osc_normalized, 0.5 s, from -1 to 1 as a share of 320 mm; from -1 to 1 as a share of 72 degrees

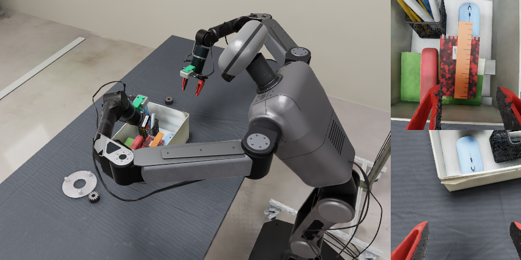R 413 -210 229, 9 49 -87, 98 -19 0, 66. L 475 98 250, 0 -51 -86, -100 -2 1, 38. Camera -111 867 1127, 31 -66 -69, -91 -42 0

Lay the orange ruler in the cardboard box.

[0.000, 0.000, 0.000, 0.000, 0.000, 0.000, -0.48, 0.001, 0.042, 0.045, -0.043, -0.002, 0.013, 0.14]
